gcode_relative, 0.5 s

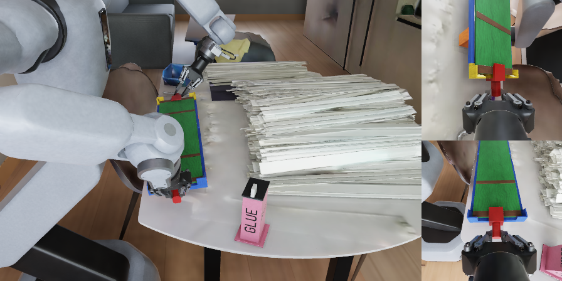R 274 -225 71, 11 58 -81, 99 0 14, 20. L 270 403 66, -60 -21 -77, -79 -2 62, 22. Camera 300 -928 604, 7 87 -48, 100 -7 1

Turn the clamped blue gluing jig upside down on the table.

T1 G91 G1 X-9.4 Y-16.9 Z19.9 A0.2 B-26.5 C-0.1 S5.3
T2 G91 G1 X-9.3 Y-17.2 Z23.4 A-0.1 B-26.9 C-0.2 S4.9
